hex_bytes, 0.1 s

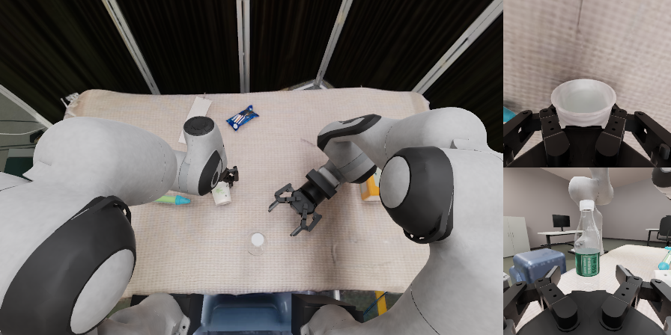R 87 758 128, -76 2 -65, -65 0 76, 85. L -104 837 258, 4 99 -14, 97 0 26, 58. Camera 856, 0 93 36, 100 0 0

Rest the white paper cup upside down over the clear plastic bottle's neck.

80080080080080080000A7B480973A7FB7A87D9509
